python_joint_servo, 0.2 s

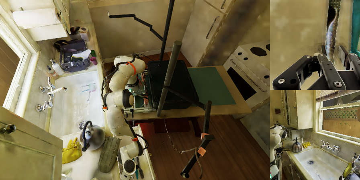R joints 70 80 22 -71 -40 144 5, 24 681 7, 0 0 -100, -98 -22 0, 29. Camera -10 757 1273, -3 -58 -81, -100 4 0
arm.servo_j([1.221, 1.393, 0.377, -1.231, -0.698, 2.510, 0.083])
arm.gripper.move(0.029)

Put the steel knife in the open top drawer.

arm.servo_j([1.215, 1.338, 0.381, -1.292, -0.699, 2.511, 0.107])
arm.gripper.move(0.035)
